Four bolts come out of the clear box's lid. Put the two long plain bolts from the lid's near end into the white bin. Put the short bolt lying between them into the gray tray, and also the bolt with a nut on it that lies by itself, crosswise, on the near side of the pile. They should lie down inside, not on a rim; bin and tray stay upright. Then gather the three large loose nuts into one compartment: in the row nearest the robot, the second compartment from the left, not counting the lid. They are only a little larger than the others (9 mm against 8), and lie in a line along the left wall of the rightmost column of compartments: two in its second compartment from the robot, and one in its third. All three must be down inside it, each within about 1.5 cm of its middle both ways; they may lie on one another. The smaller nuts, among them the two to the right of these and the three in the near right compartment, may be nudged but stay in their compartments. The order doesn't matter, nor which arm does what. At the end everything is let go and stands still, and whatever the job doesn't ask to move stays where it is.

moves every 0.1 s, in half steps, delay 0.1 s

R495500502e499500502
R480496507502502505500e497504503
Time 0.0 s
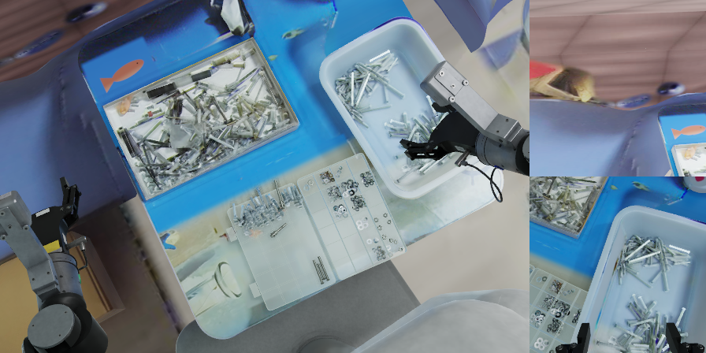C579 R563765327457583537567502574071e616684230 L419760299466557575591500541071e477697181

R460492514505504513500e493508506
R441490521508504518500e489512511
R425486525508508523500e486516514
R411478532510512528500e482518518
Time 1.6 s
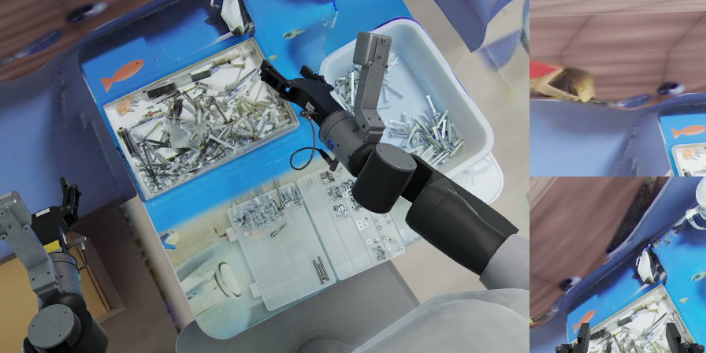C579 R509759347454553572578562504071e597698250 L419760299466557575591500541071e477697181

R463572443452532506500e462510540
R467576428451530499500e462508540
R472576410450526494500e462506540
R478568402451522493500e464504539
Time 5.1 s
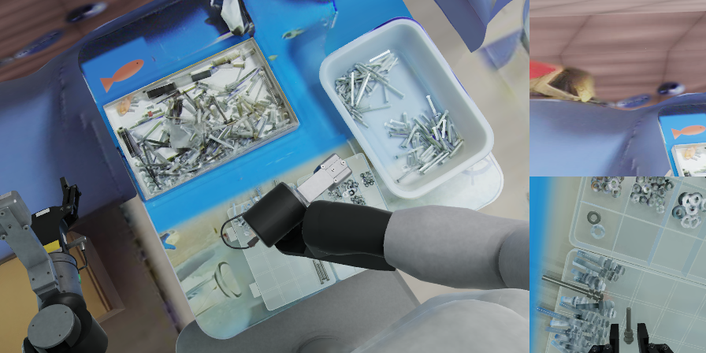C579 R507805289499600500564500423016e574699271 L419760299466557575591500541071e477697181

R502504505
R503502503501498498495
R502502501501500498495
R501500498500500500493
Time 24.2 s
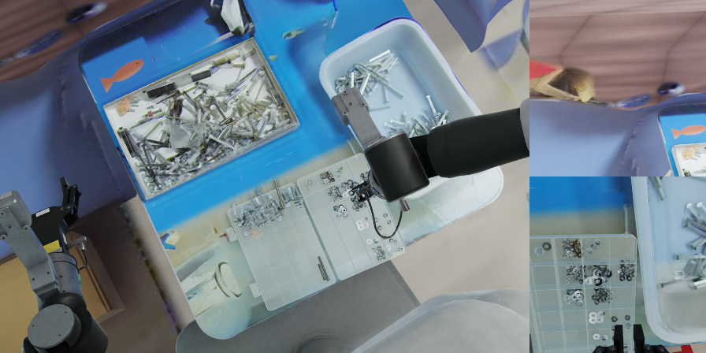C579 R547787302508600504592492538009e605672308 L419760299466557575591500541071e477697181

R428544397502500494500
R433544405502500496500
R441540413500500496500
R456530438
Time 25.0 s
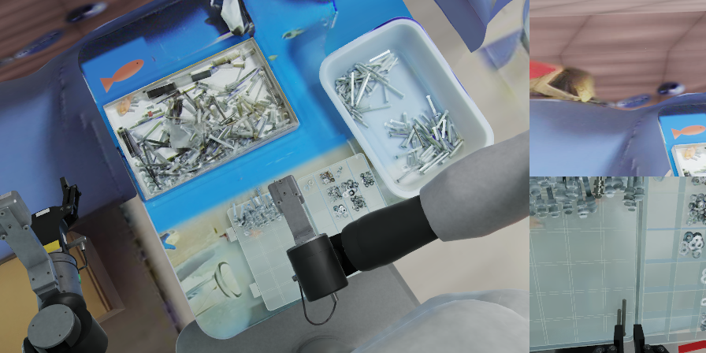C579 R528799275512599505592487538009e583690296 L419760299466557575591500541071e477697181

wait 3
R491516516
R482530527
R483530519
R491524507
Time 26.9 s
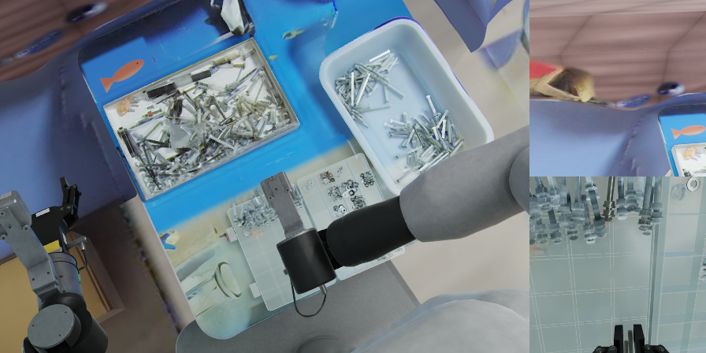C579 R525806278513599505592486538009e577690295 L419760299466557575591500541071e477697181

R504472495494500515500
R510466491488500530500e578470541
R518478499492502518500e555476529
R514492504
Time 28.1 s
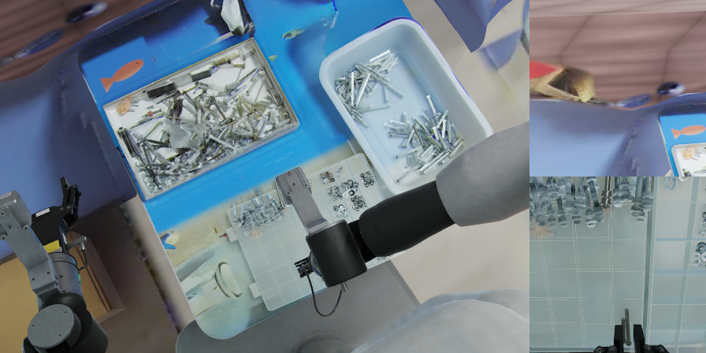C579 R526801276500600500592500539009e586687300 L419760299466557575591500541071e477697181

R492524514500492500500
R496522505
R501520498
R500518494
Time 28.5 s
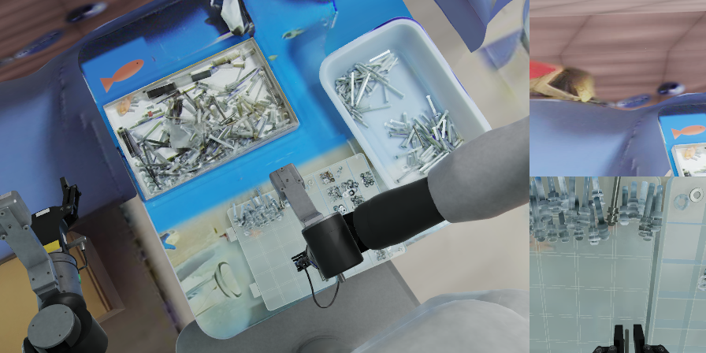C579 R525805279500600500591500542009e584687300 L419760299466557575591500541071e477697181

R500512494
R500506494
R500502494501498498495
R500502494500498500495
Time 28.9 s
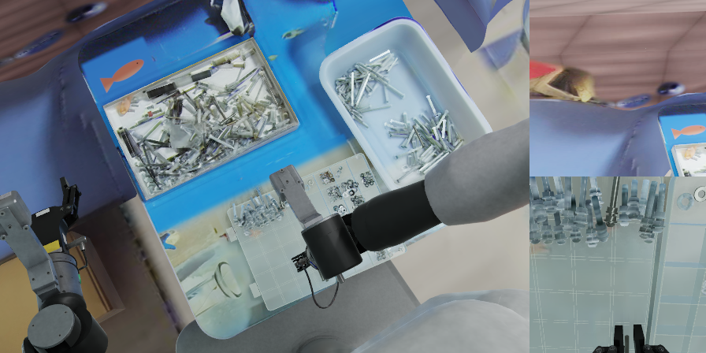C579 R525807279500600500591500542007e583688299 L419760299466557575591500541071e477697181

R500502496500498500495
hold
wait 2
R503492499500500500505
R503482499
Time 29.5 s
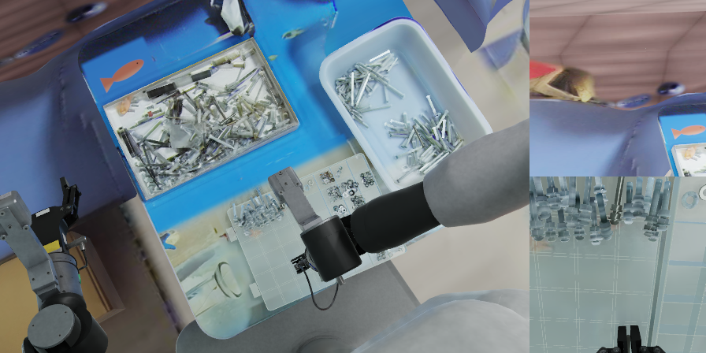C579 R525806278500600500590500543003e583688299 L419760299466557575591500541071e477697181

R500468500
R498460506
R494474508
R496490509
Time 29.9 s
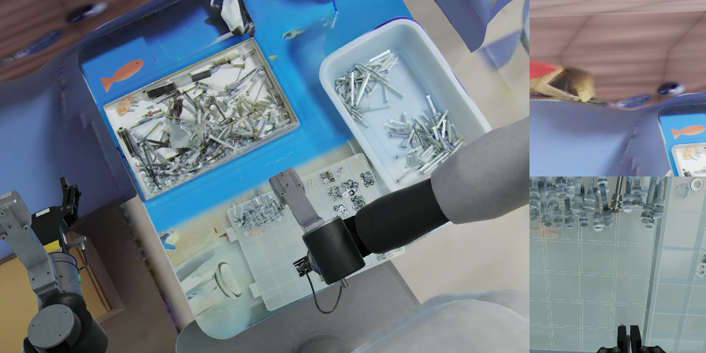C579 R525802277500600499590500544003e585686300 L419760299466557575591500541071e477697181

R498498506
R498498506
R498498506
R498498506
R498498506
hold
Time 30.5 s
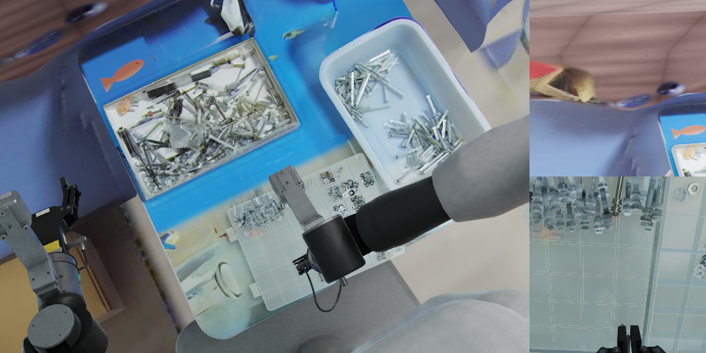C579 R525800278500600500590500543003e585686301 L419760299466557575591500541071e477697181

hold
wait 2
R513490516
R527480533
R545470558
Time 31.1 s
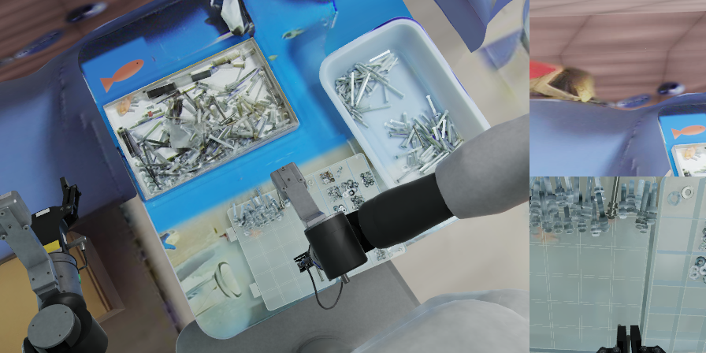C579 R526799280500600500590500543003e588684302 L419760299466557575591500541071e477697181

R554462572
R565454588
R569450594
R574458598
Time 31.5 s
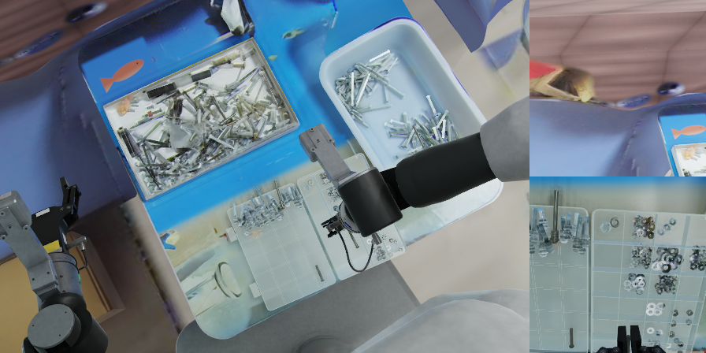C579 R538791294500600499590500543003e599675309 L419760299466557575591500541071e477697181

R575468601
R579486602
R580498605
R583514604
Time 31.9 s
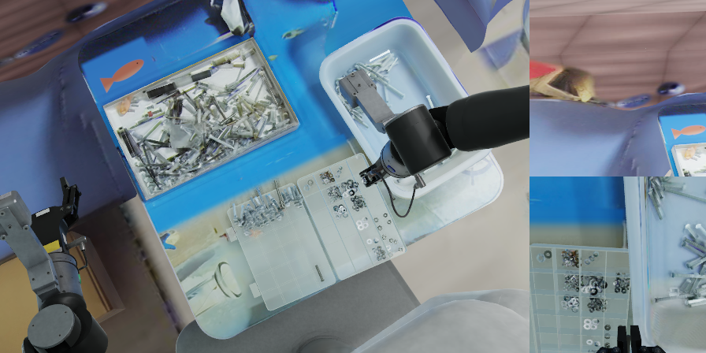C579 R553786313499600499590501544003e610664312 L419760299466557575591500541071e477697181

R581524603
R560550570
R537572541
R513568505
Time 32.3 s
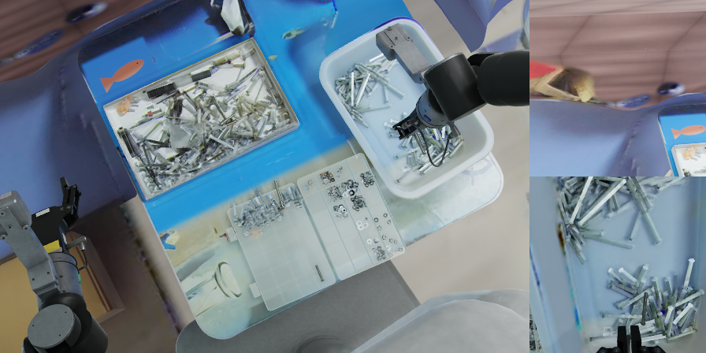C579 R566793332499600501590500543003e612662313 L419760299466557575591500541071e477697181

R505554493
R501530492498500499514
R501512492498500499508
R500504494
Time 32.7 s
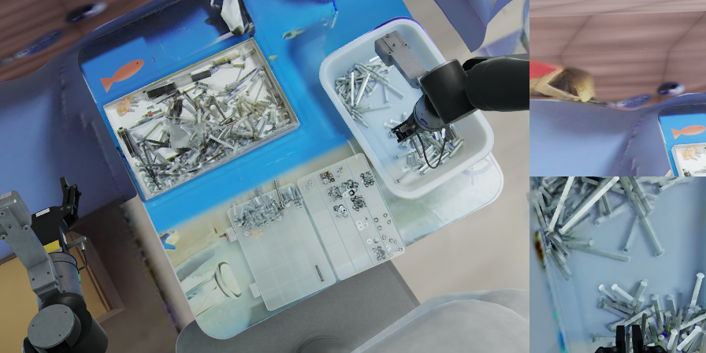C579 R567801332500600500590500543009e606667312 L419760299466557575591500541071e477697181

R500504494
R500504494
R499504493
R500502496
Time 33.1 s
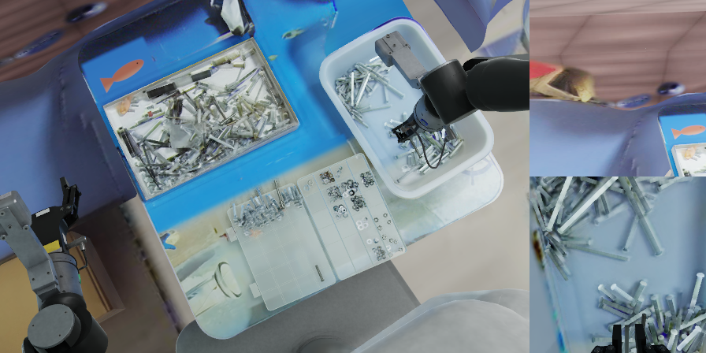C579 R567801332500600500591500543012e606667312 L419760299466557575591500541071e477697181

hold
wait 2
R501478498500488500500
R501454498500478500500
R493430491502466501495
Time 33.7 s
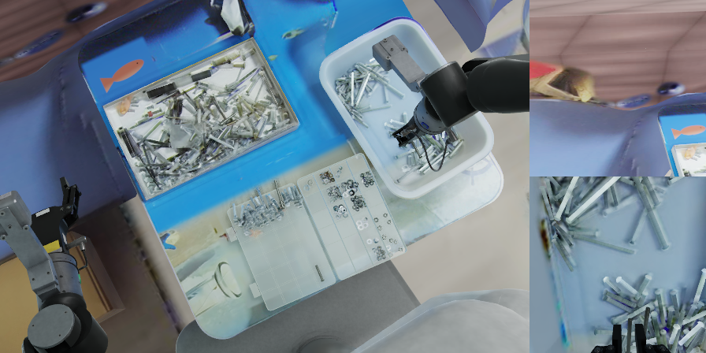C579 R567799330500600499588500548012e608666312 L419760299466557575591500541071e477697181

R487420479502454501495
R478442454500438500495
R474466444502426501500
R471484429499420502500
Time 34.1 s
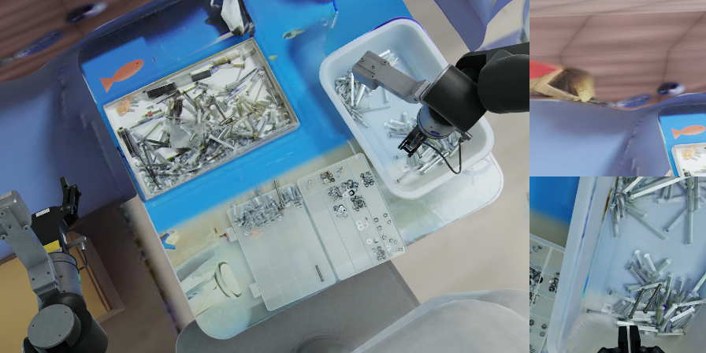C579 R564787324501600501562499578001e612658315 L419760299466557575591500541071e477697181

R473490430497422501500
R471494429498422499500
R465494429499420502500
R465502427499420502500
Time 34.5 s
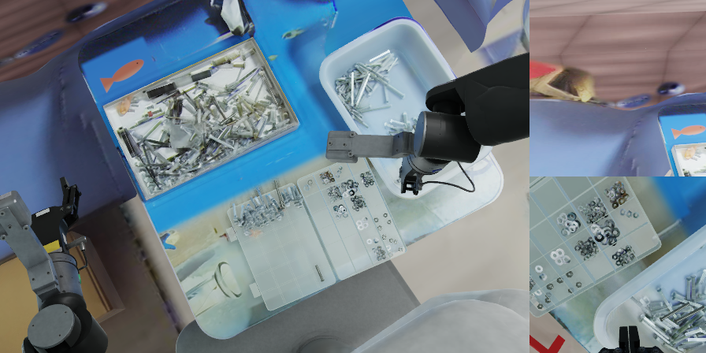C579 R560786311501600500516499599000e610657317 L419760299466557575591500541071e477697181

R470510431500422500500
R478540450500450500500
R484568470500478500500
R496568490500492500500
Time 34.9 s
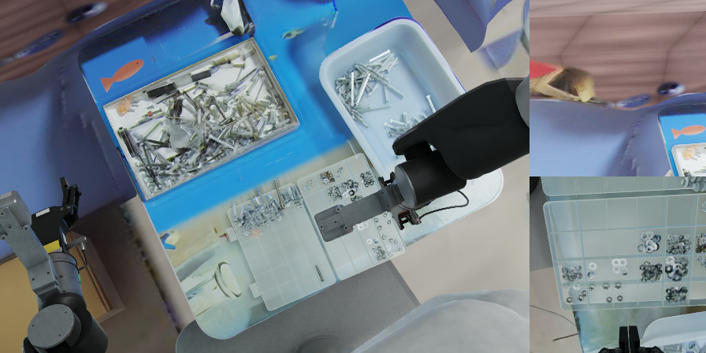C579 R554791298500600500465500594000e598660319 L419760299466557575591500541071e477697181

R499554491
R500528500
R499508497
hold
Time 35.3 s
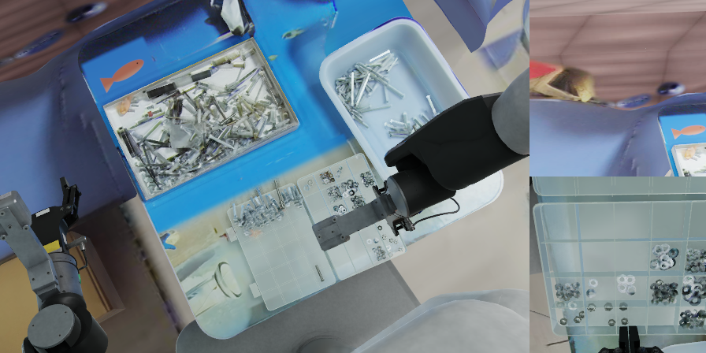C579 R554800297500600500463500593000e593666317 L419760299466557575591500541071e477697181

hold
R494506500
R487512499500498500500
R490516498
R494516498
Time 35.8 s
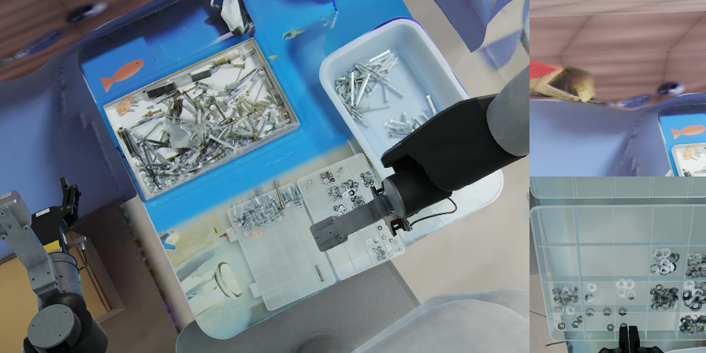C579 R553802297500600500462500593000e592668317 L419760299466557575591500541071e477697181

R499518497
R497520497
R498516495
R498510495
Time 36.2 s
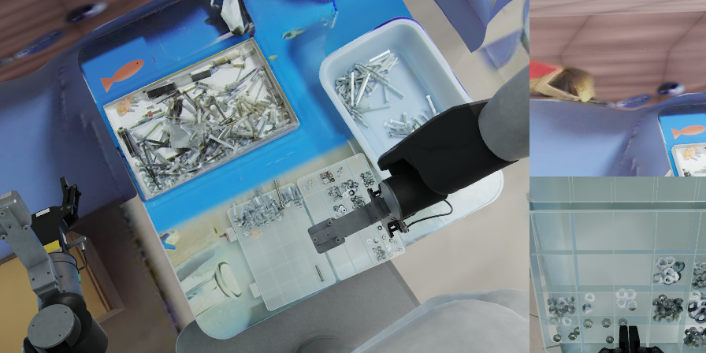C579 R553805296500600500462500592000e590670316 L419760299466557575591500541071e477697181

R497506497
R496502498
R494500504
R492500508
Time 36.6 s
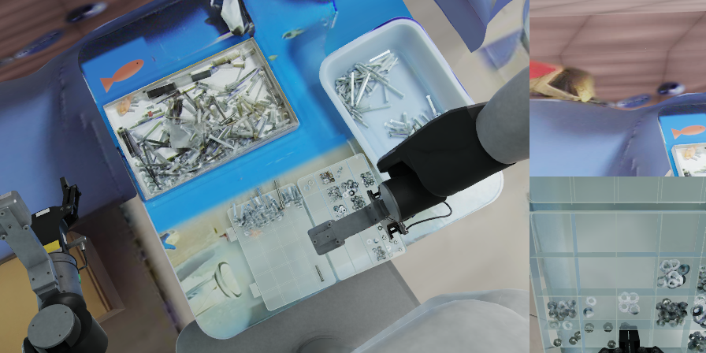C579 R553806296501600500462500592000e589671315 L419760299466557575591500541071e477697181

R491500511
R489500515
R489500515
R489500515
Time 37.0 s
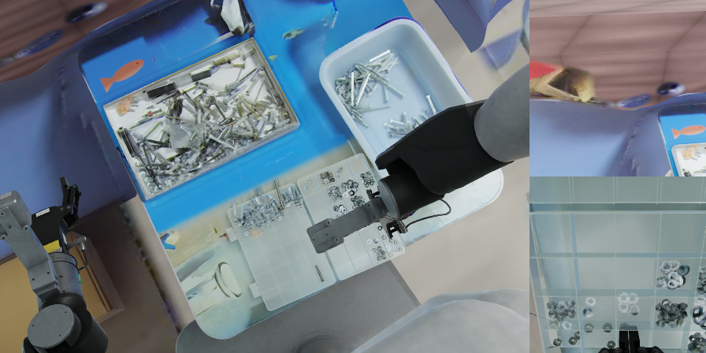C579 R553807296501600499462501593000e589671316 L419760299466557575591500541071e477697181

R494492510
R496482509
R503468503
R506460500
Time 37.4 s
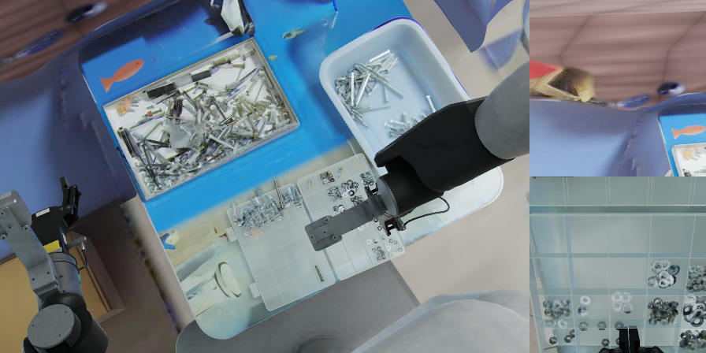C579 R552804297500600500462500592000e589669316 L419760299466557575591500541071e477697181

R504474502
R500490506
R500498504
R500498504
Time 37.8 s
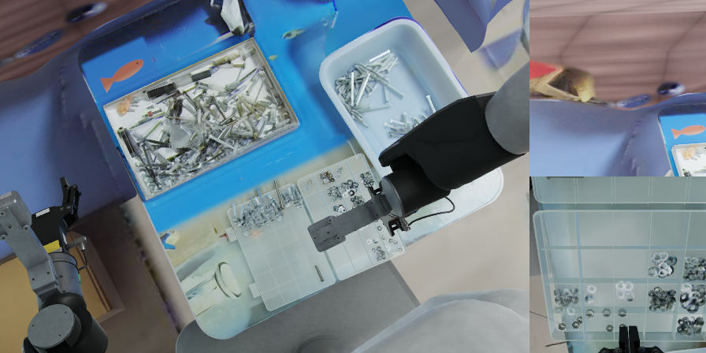C579 R552800297500600500462500592000e591667318 L419760299466557575591500541071e477697181

R500498504
R500498504
R500500504
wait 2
R501514498
R502526496
R499528491
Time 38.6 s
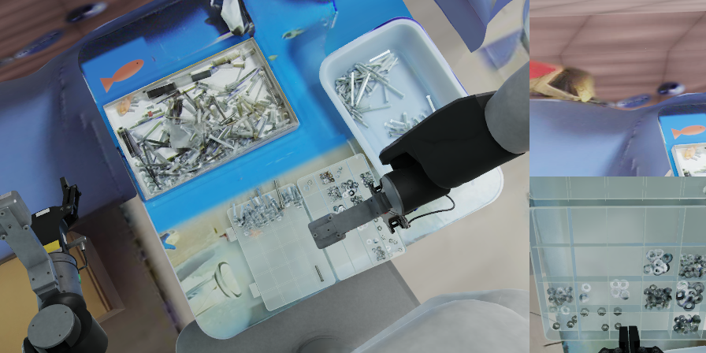C579 R553802298500600501462499593000e591667317 L419760299466557575591500541071e477697181

R498524488
R498518488
R496514488
R497508492
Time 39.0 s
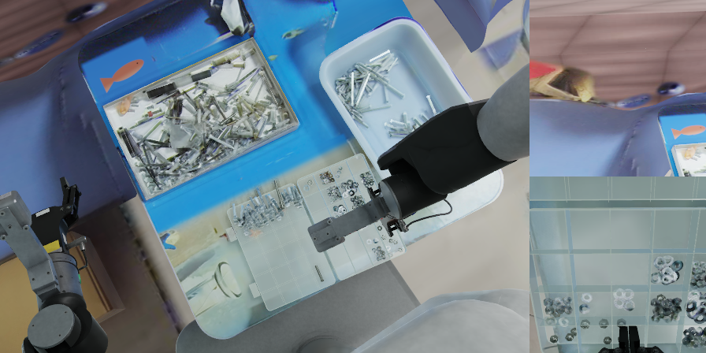C579 R553806297500600501462499593000e589670316 L419760299466557575591500541071e477697181

R496504494
R496502494
R496502494
R496502494
R496500494
R498500495
R498500495
R498500495
R498502495
R498502495
R498500495
R498500495
R498500495
R498500495
R496500498
R497500503
R496500505
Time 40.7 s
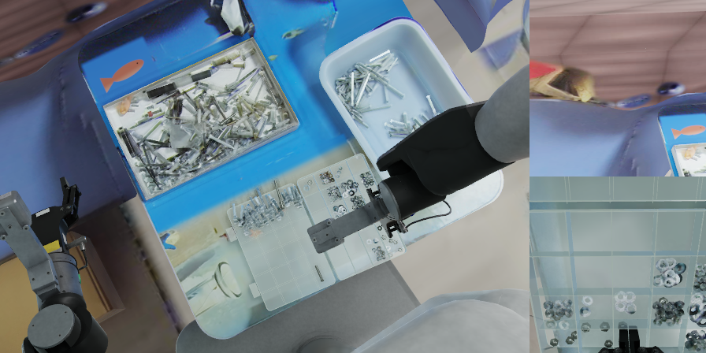C579 R553807297501600501462500593000e589671315 L419760299466557575591500541071e477697181

R497500507
R495500511
R493500512
R496500509
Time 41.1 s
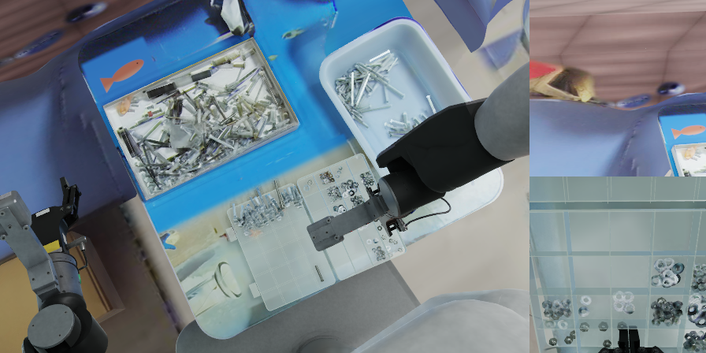C579 R553807297501600500462501593000e589670316 L419760299466557575591500541071e477697181

R498500506
R498502506
R498500506
R498500504
R498500504
R498500504
R498500504
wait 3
R500496500
R500492500
R501494492
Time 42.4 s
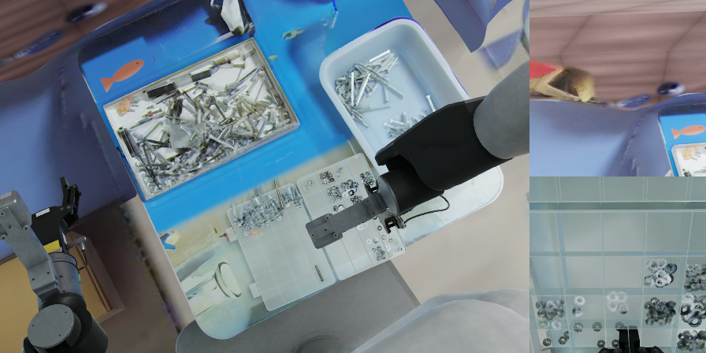C579 R552806298500600500462500592000e588670316 L419760299466557575591500541071e477697181

R502496484
R504500484
R504504484
R504504491
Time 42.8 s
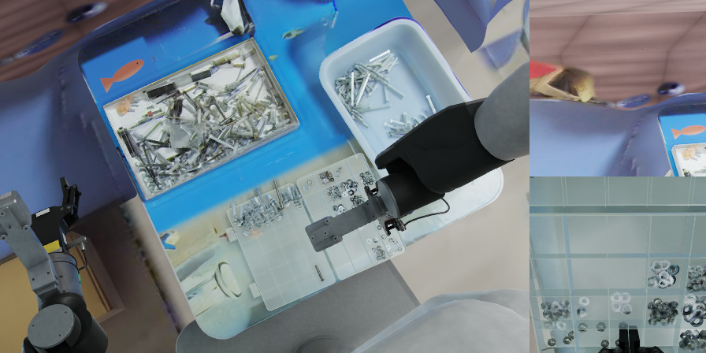C579 R552806297500600501462499592000e589670316 L419760299466557575591500541071e477697181

R501504492
R499504491
R500504489
R500502494
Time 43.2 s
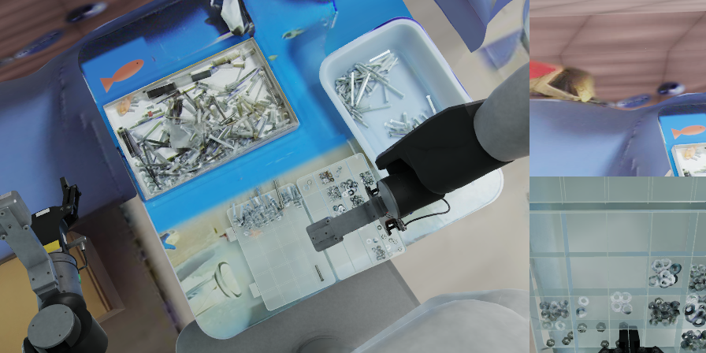C579 R552806298500600501462499592000e588670316 L419760299466557575591500541071e477697181

R499500497
R497500501
R497500503
hold
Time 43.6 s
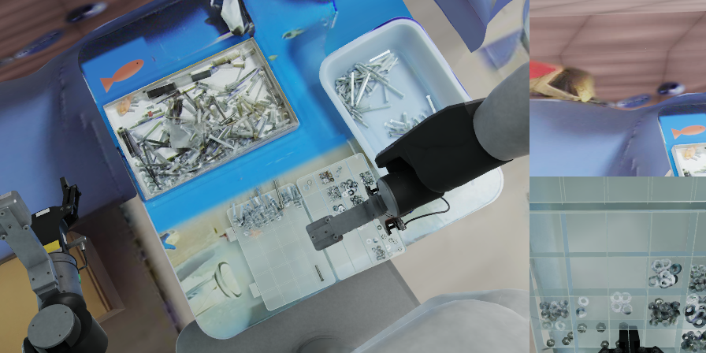C579 R552807298500600500462500592000e588670316 L419760299466557575591500541071e477697181

hold
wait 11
R500496496
R500490496
R500490494
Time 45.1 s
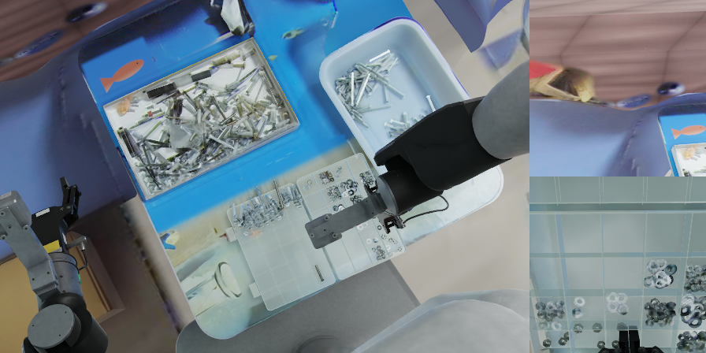C579 R552806298500600501462499592000e588670316 L419760299466557575591500541071e477697181

R504492491
R504496491498500499510
R504498491498500499510
R503500493498500499507
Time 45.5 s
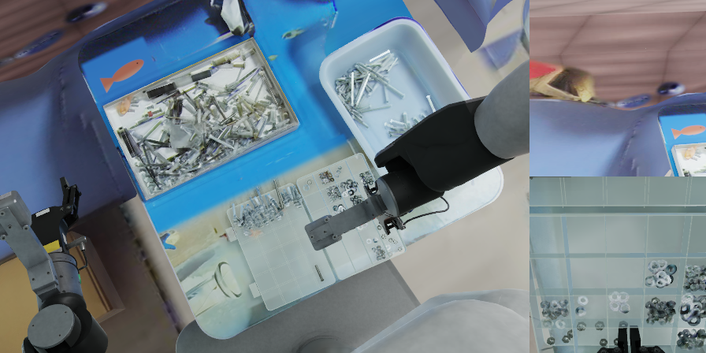C579 R551805298500600501462499592005e589669316 L419760299466557575591500541071e477697181

R502500494
R502502494
R502502494
R502502496
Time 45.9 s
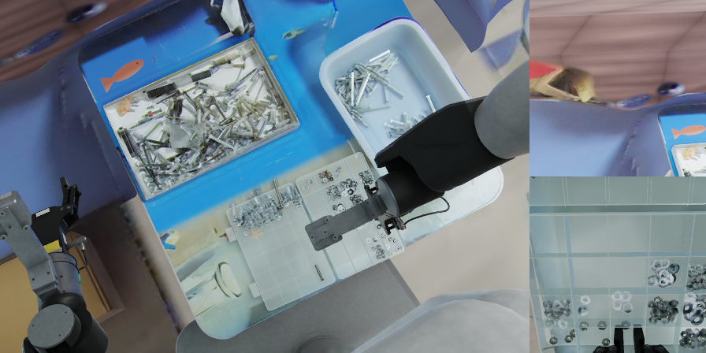C579 R552805298500600501462499592009e589669316 L419760299466557575591500541071e477697181

R500502494
R500500494
R500500494
R500500496
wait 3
R499502497
R499504497
R498506499
R500506500
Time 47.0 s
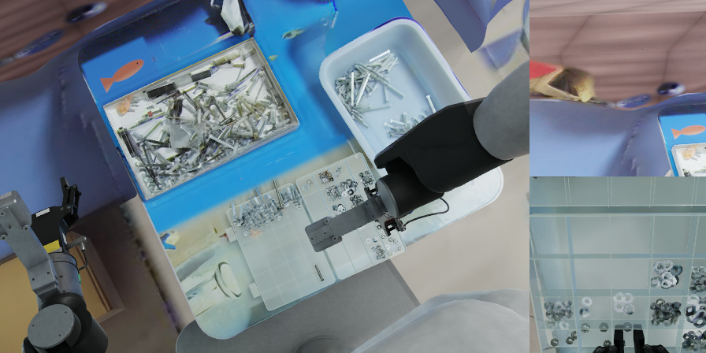C579 R552806297500600500462500592009e588670316 L419760299466557575591500541071e477697181

hold
hold
R499502502500498500495
R499502502500498500495
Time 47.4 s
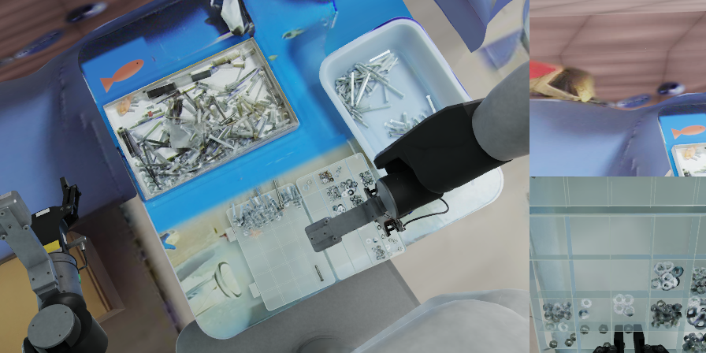C579 R552806297500600500461500592008e588670316 L419760299466557575591500541071e477697181

R499500502502500501495
R499500502502500501495
R499500502500500500495
R500490504500500500505
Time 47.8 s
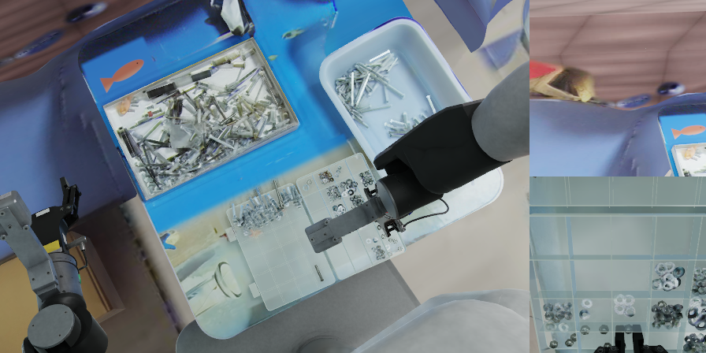C579 R552807297500600500461500592007e588670316 L419760299466557575591500541071e477697181

R500480504
R501470507
R503468508
R503480508
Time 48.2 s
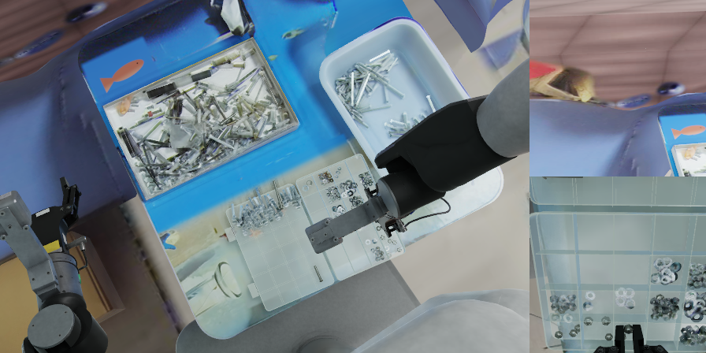C579 R552803296500600499461501592007e589668317 L419760299466557575591500541071e477697181

R503492508
R503498508
R503498508
R504500506e510502498
R504500506e510502498
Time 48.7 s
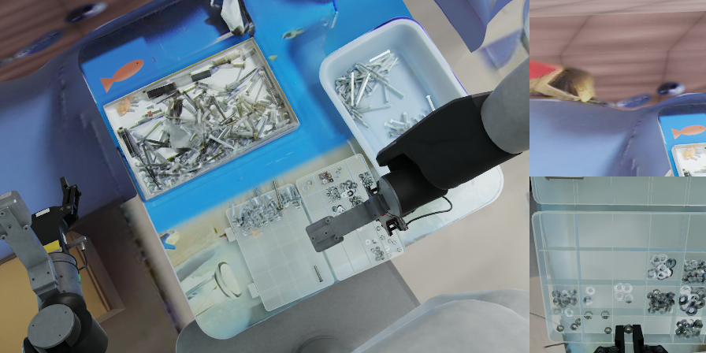C579 R551801297500600500461500592007e590667318 L419760299466557575591500541071e477697181

hold
hold
hold
hold
hold
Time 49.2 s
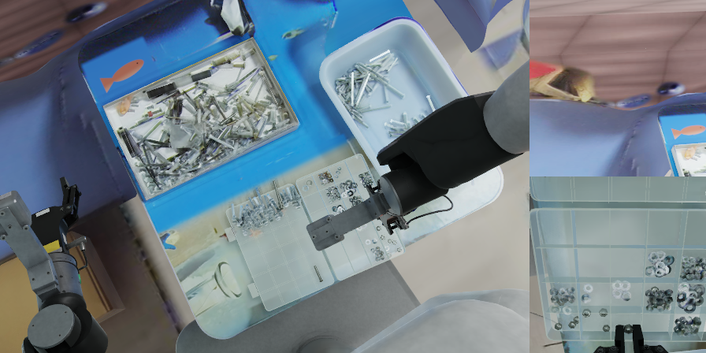C579 R552801297500600500461500592007e591667317 L419760299466557575591500541071e477697181

hold
hold
R495496487500530500500
R489494474500560500500
R486494460499570502500
